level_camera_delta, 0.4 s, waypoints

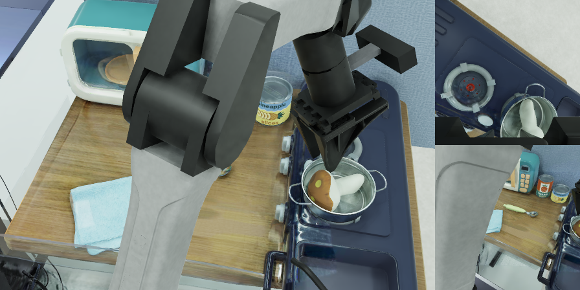R 145 557 501, 36 93 -10, 37 -24 -90, 38. Camera 658, 0 73 69, 100 0 0

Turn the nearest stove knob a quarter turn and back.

R472474511497506490501
